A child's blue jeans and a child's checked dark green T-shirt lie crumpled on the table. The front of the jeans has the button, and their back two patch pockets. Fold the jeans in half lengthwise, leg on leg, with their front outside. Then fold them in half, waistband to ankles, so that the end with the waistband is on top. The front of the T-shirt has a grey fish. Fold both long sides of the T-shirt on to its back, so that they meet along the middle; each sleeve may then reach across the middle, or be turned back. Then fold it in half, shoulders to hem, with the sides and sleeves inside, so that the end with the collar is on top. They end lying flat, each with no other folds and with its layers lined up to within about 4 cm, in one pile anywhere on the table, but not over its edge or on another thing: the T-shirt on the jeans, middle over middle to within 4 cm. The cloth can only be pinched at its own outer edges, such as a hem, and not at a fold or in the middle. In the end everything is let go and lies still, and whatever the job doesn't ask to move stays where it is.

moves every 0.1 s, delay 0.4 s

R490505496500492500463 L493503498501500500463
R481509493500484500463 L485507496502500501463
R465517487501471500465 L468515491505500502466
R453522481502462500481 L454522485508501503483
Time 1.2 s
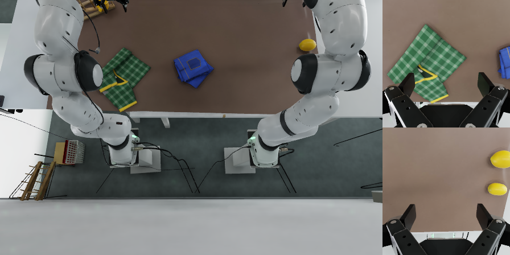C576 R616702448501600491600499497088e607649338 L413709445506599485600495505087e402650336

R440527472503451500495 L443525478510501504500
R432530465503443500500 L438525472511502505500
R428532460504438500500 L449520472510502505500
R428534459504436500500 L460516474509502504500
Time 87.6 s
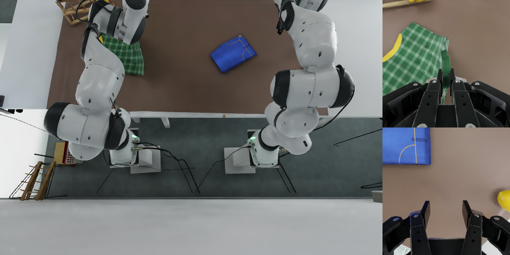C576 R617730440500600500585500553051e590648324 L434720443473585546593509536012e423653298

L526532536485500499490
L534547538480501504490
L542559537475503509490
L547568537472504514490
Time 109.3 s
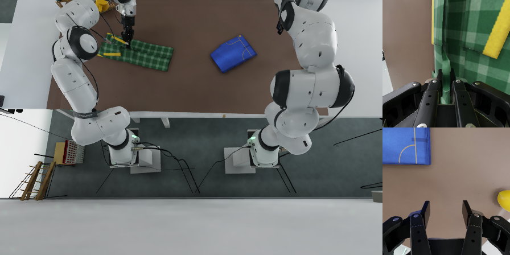C576 R617730440500600500585500553051e590648324 L408773445486575435514567573012e383688383

hold
hold
hold
hold
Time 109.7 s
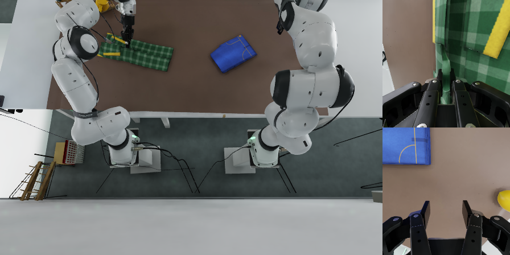C576 R617730440500600500585500553051e590648324 L408772445486574434515567573012e384688384

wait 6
R489503499500502500500 L500499499500500500539
R478505498500504500500 L500498500500500500539
R460508497500506500500 L500495502501500500539
R446511497500509500500 L500492503503500499526
R429514496501512500500 L501479507510500498512
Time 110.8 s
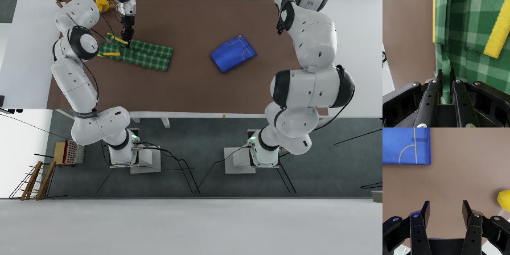C576 R617730440500600500585500553051e589648324 L408772445486574434516567572012e384688384

R419516495501514500500 L501467510518500496500
R414518495502515500500e484504490 L485454500524500495500
R413518496502515500500e489503493 L468445485527500495500
R413518497502515501500 L449445465526499496500
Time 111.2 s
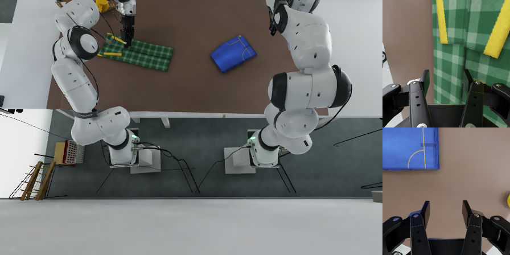C576 R606732439500600499587501550051e587648322 L408772445486575435516567573051e383686382

R412518498502515502500 L436451451524499498500
R412518500502515503500 L431459444521499500500
R436511503501511503500 L447476455515498503500
R434509505501511505500e515497523 L446477457515498505500
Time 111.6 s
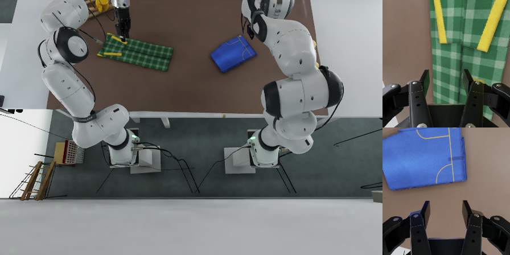C576 R581738436502600499592499538051e582649320 L405759449492588453521548585051e380673370

R430507507501512506500e517498531 L448472460517498505500
R417507508500514506500 L441463459520499503500
R408506507500514507500 L436456459522498504500e590504447
R406502508501514506500 L442455462522498504500e566507452
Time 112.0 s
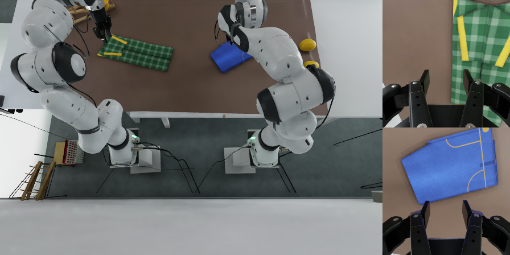C576 R558745433505600500596495526051e578651320 L387746437500595470523529593051e391653341

R404501508502515505500 L462466472518499502500
R406503508502515502500 L477478482514500500500
R406507507502515500500 L491491494509500499500
R404510508502515499500 L500498502506501499500
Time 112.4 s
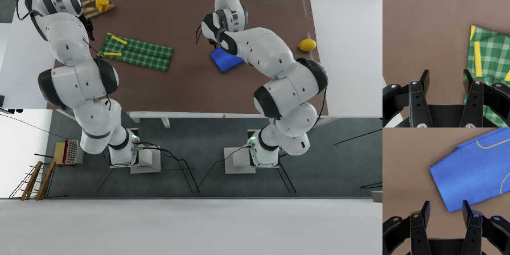C576 R536751432504600499599497514051e575653325 L368737424501599485522515597051e417650327

R403510509502514499500e435556512 L506501507505501499500
R402508509502514500500e441559517 L508501508504501500500
R408506510502513500500 L508500508504500500500
R413506509502512500500 L507499507504500500500
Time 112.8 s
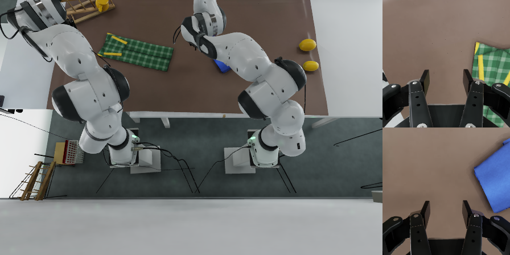C576 R510755430500600498600500500051e562660327 L358729416500600496521504598051e425651319

R429510509501509501500 L506499505503500500500
R443513509501507503500 L504499502
R460516510500505504500
R471517509500503505500
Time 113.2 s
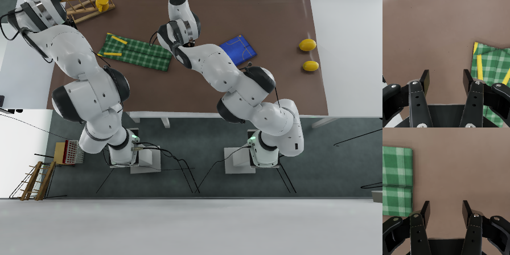C576 R486763429502600499599498487051e546674329 L359729417500600498521502598051e426651319

R477515508500502505500
R478512508501502506500
R477505508502501506500
R477499508502501507500
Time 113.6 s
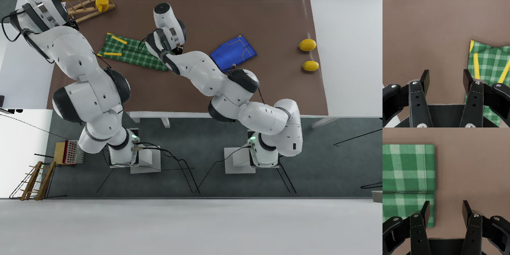C576 R474773429505600499598495481051e539686333 L360729418500600500522500598051e426651318

R478496507502501507500
R480499505501501506500
R481502505501501506500
R482506505501501506500
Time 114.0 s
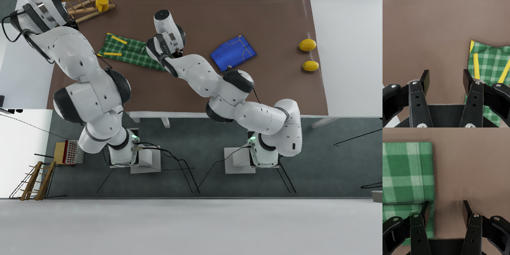C576 R474782430506600499598494480051e537690334 L360729418500600500522500598051e426651318

R482506504500501505500
R484505503500500505500e497509503
R484505502500500504500
R485505502500500504500
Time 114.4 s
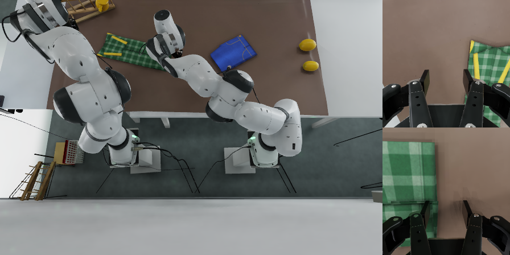C576 R473783430505600500598495479051e536691334 L360729418500600500522500598051e426651318

R486505502501499503500
R486504502
R487504502
R487504502
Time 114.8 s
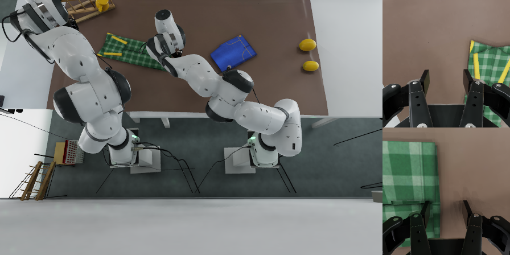C576 R472783431503600499598497478051e536691335 L360729418500600500522500598051e426651318

R487504502
R487501502
R487497502
R486497502
R486497501
R486500501
R486503501
R486503501
R486503501
R486503501
R486503501
R486503501
R486503501
R486503501
R486503501
R486496501
R486490501
R486490501
R486491501
R486491501
R486491501
R486491501
R486491501
R486491501
R486491501
R486491501
R486491501
R486491501
R486482501
R486474501
R486474501
R485475501501498503500
R484476501501498503500
R484477501501498503500
R484477502501498503500
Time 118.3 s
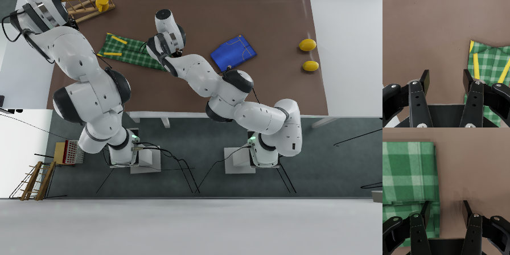C576 R473782431503600499597497478051e536691335 L360729418500600500521500598051e426651318

R484477502501499503500
R486480502501499503500
R490487501
R495494500
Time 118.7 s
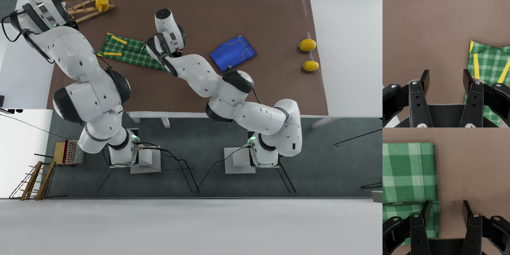C576 R472782431503600499597497478051e536691334 L360729418500600500521500598051e426651318

R498499499
hold
hold
hold
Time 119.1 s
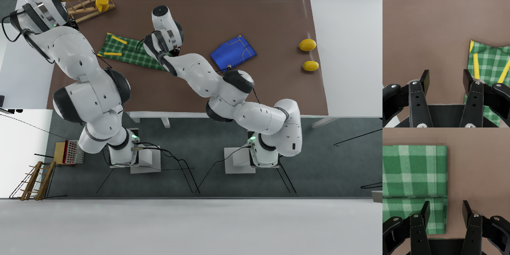C576 R469776431502600501598499480051e537691335 L360729418500600500521500598051e426651318

hold
hold
hold
hold
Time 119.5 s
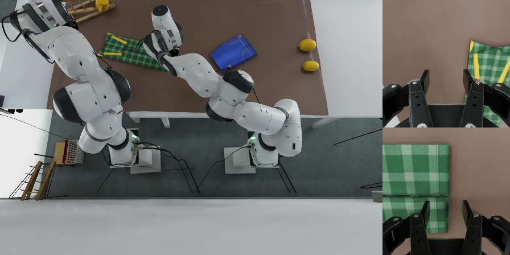C576 R468776431501600501598499480051e537691335 L360729418500600500521500598051e426651318

hold
R500505499
R500510499
R500514500
R500517501
R499519503
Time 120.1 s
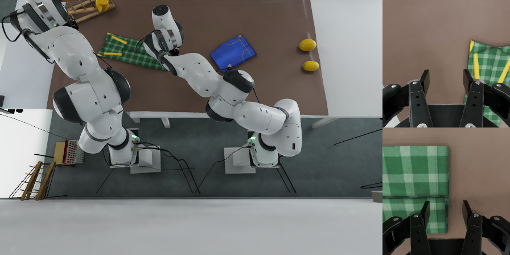C576 R469776432501600500598499479051e537691335 L360729418500600500521500598051e426651318

R499520506
R498516507
R498512508503499500500
R498508508503499500500
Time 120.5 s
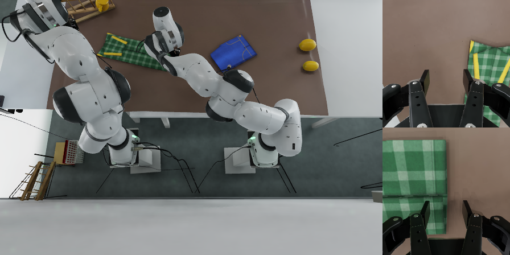C576 R469779430501600498598499478051e537691335 L360729418500600500521500598051e426651318

R498506508503498500500
R498506508503498500500
R498506508503498500500
R498506507
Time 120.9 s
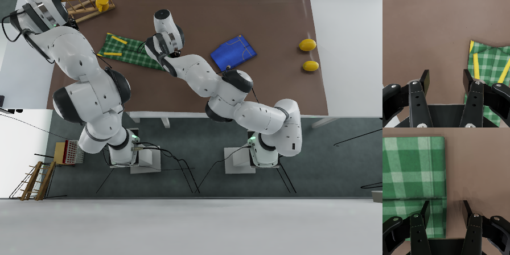C576 R469783429500600497597499478051e536692335 L360729418500600500521500598051e426651318

R499505505
R499505504
R500505502
R500505501
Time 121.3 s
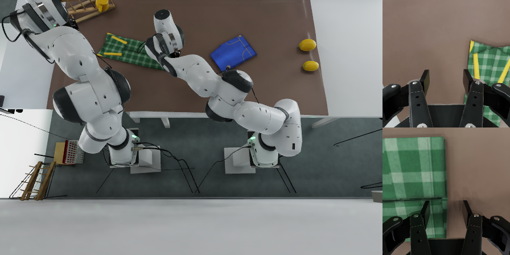C576 R469783430500600499597500478051e536692335 L360729418500600500521500598051e426651318

R501505501
R501505501
R501504501
R501504501500500499460
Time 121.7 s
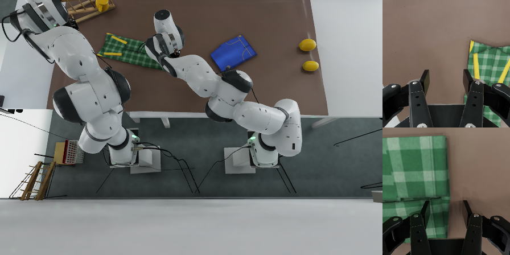C576 R469783431500600500598500479051e536692335 L360729418500600500521500598051e426651318

R501504501500500499460
R501504501500500499460
R504506500500500498466
R505507499499500498480
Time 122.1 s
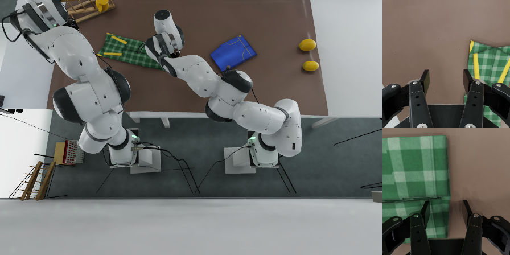C576 R469783431499600500598501479050e536692335 L360729418500600500521500598051e426651318

R504507498499500498488
R504507498499500498488
R504507498499500498488
R504507498
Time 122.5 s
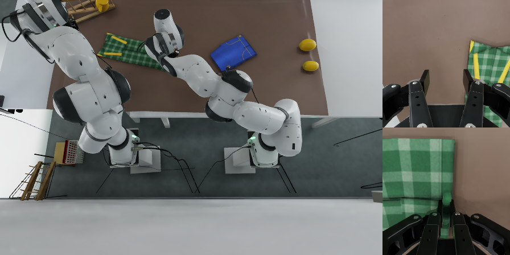C576 R468782432499600501598502479012e536692335 L360729418500600500521500598051e426651318

R504506498
R504506498
R504507498
R504507498
R504506498
R509503495499499498490
R515499493499498498490
R528491488499496498490
R540483483499495498490
R552473475499494499490
R558464468498493499490
R562458462498492500490
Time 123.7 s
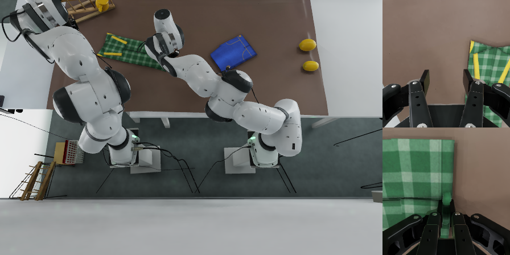C576 R468782432499600501598501480012e536692335 L360729418500600500521500598051e426651318

R563457458497491500490
R565460457496490501490
R566464456495490501490
R569467456495488501490e558442467
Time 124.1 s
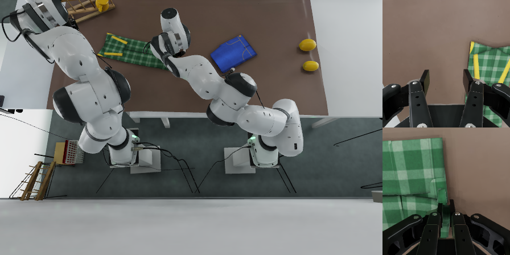C576 R479777431501600503599500485012e538685328 L360729418500600500521500598051e426651318

R571468455495487500490e565445469
R573471454495485500490
R573475453494484500490
R573480453493483501490
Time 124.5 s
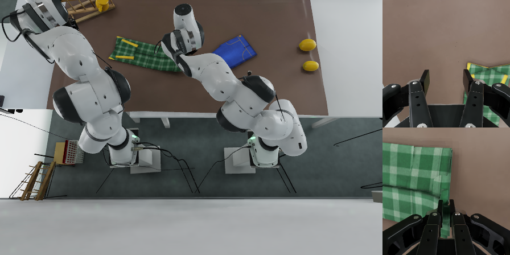C576 R496764425501600504600500494012e548671318 L360729418500600500521500598051e426651318

R573484455493483501490
R574487458493483499490
R576488460494483497490
R578485474495483495490
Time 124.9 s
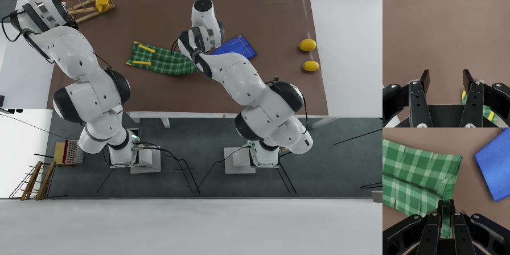C576 R515750418500600506600499507012e562659308 L360729418500600500521500598051e426651318

R580482486497484494490
R575482505497485493490
R569485519496487493490e517489520
R562497531494488494490e523484541
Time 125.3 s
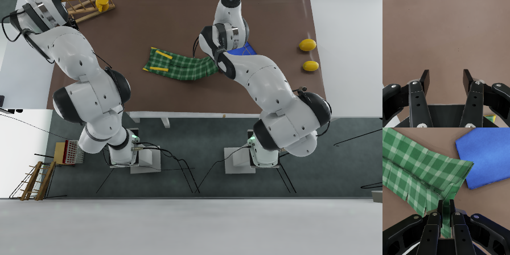C576 R533740411494600503597505523012e575653298 L360729418500600500521500598051e426651318

R556505540492490496490
R551523544490492498490
R548537546490493499490
R544553542491495500490
